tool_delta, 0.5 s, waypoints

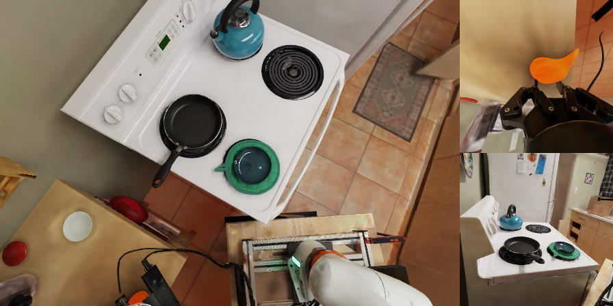R -293 733 -335, -44 85 -29, 59 3 -80, 52. Camera 749, 1 97 22, 100 -1 0

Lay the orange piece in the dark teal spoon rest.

R550515465478524462501
